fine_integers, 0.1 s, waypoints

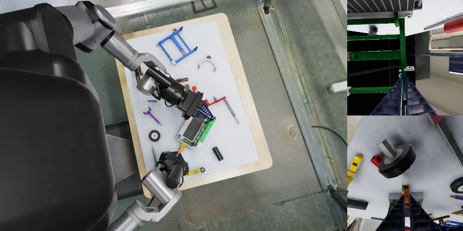R 229 -61 43, 24 25 -94, -71 70 1, 10. L 389 49 130, 67 -66 -33, 70 71 0, 9. Camera 211 -50 995, 4 16 -99, 97 -24 0
22874,-6086,4343,-10884,25963,1999,958,38891,4874,13021,7400,17982,-5192,883

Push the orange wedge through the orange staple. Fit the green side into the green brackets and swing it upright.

22866,-6161,4418,-10872,25941,1946,0,38062,5694,12021,7327,17751,-5232,0
